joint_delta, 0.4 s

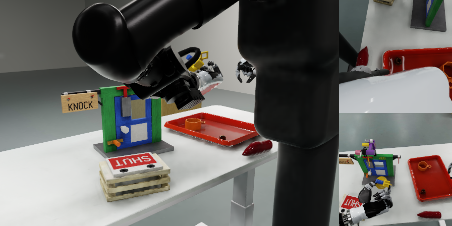R joints 17 -73 52 112 -73 13 -12, 350 -262 215, -1 65 -76, 100 1 0, 21, tips -29 107 192, -37 160 215, -42 112 160, -63 117 152, -84 123 145. L joints -15 44 -28 -117 -75 -4 12, 302 52 287, 90 -31 30, -11 -84 -54, 37, tips 22 115 189, 23 188 198, 32 129 148, 54 134 141, 75 138 136. Camera -334 658 391, 74 -62 -25, -64 -77 0

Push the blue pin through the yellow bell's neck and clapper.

R501500500501500501499505t500500500i500499500 L559471468473263468536463t500500500i500500500
